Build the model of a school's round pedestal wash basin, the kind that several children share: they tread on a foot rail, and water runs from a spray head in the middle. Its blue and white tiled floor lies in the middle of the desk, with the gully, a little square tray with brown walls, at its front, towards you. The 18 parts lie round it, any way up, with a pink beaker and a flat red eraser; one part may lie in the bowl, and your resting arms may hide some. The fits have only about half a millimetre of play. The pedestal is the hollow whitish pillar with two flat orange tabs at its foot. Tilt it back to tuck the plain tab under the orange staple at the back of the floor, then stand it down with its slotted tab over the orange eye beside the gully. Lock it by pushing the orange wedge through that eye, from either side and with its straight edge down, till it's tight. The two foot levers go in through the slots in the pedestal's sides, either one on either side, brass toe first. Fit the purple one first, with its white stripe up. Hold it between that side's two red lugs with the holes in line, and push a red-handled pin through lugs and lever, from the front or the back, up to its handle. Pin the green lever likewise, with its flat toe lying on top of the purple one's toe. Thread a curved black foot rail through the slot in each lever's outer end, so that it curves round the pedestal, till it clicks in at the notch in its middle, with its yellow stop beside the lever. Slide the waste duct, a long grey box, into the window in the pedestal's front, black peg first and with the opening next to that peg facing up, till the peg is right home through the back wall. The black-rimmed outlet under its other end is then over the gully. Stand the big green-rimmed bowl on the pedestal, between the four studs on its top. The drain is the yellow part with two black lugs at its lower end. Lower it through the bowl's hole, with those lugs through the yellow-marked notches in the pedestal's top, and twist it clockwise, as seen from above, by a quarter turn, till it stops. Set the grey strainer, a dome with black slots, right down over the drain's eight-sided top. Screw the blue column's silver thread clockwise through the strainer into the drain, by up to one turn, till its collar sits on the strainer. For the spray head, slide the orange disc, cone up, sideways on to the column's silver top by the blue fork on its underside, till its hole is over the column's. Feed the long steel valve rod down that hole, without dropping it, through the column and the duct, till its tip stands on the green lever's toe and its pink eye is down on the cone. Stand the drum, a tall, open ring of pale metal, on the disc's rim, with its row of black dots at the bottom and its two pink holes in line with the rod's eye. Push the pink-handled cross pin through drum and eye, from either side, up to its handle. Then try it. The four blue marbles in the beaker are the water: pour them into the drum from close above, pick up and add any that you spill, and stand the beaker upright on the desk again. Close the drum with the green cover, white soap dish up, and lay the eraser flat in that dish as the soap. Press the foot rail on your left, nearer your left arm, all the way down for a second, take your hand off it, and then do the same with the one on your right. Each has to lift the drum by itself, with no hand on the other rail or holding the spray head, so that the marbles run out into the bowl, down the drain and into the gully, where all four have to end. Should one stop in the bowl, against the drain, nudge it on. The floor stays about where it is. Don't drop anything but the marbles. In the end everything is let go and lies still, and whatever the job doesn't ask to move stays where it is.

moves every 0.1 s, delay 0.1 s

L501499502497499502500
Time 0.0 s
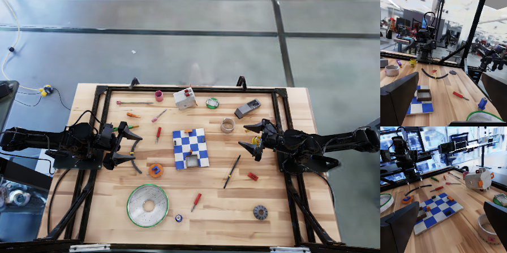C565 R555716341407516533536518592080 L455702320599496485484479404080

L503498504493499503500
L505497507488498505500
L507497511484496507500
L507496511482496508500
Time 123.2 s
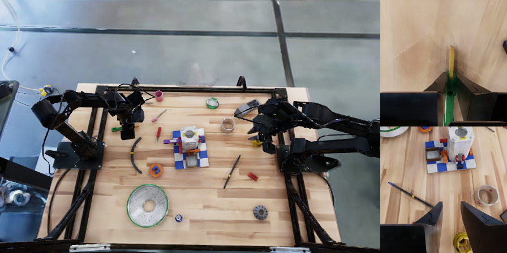C565 R561709336440580499501502600021 L430757366501600502517502401010

hold
R497500501499502502513 L500494500
R495501501497505504513 L500489500
R494502502497506505508 L502486500500499499491
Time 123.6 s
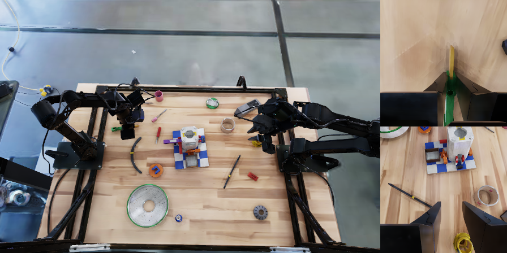C565 R560709336438578499503504600032 L430755366501600502517502401010

R494501502497506505500 L503486500
R494501502497506504500 L504485500500498499491
R494501502497506504500 L504485500499498499491
R495501502497505504500 L504487499499498498491
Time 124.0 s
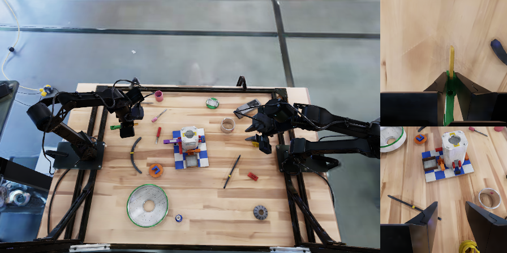C565 R557710337433574502512508599033 L431749366502600502519501402010

R495502502498505505500 L508489500499496497491
R494502503497506505500 L511490500499494496491
R493502503497507505500 L513490500499493495491
R493502503497507505500 L513490500499493495491
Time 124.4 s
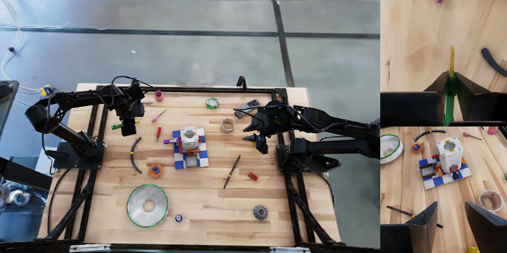C565 R555710338428570505519513597033 L435745366507600500526498403010

R495502502498505504500 L510492500499495496491
R495501503498505504500 L510493500500495497491
R495502503497506504500 L512493501500493496491
R494503503497506505500 L514492501499492495491
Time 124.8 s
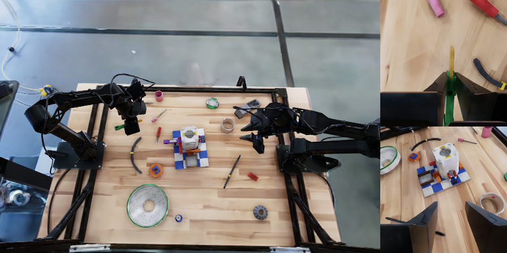C565 R553711339425565508526517595033 L439742365512599500533496406010

R493503503497506505500 L514492502499492495491
R494502502498505504500 L512493502500493496491
R494501503498506504500 L513493502500494496491
R494502503498506504500 L513493501500493497491
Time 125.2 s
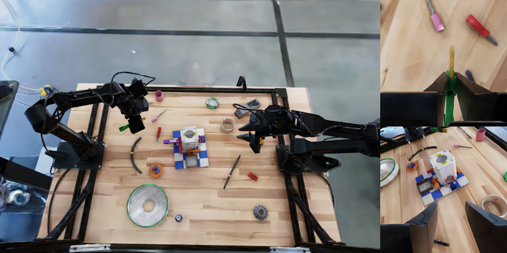C565 R550712340422561513531521592033 L444740366517598501542493410010

R494503503497506504500 L514492502500492496491
R494503502497506505500 L514492502500492496491
R494502503498506504500 L513493503500493496491
R494502503498506504500 L513494502500494496491
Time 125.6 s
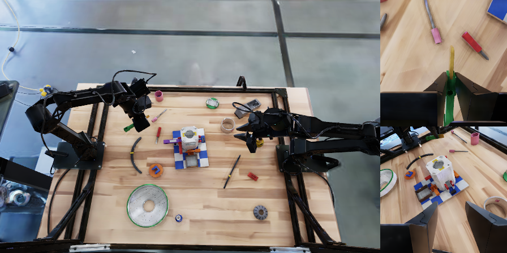C565 R548713341419556517538527589033 L449737366522598503551491414010

R494501503497506505500 L513493502500493496491
R494502502497506505500 L514493502500492496491
R494502502497506505500 L515493502500492495491
R494502502497505504500 L513494502500493496491
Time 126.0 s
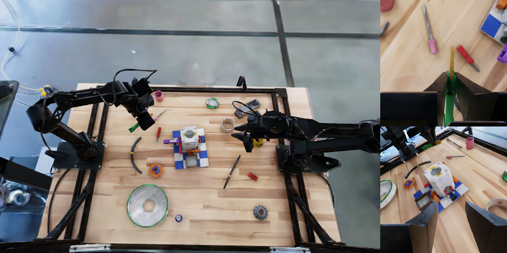C565 R546713342417552522543532584033 L455734367527596505559488420010

R495501502497505504500 L513494502500494496491
R495502503497506504500 L514493502500493496491
R495502503497506505500 L515493502500493496491
R494502503497506505500 L514493502500493496491
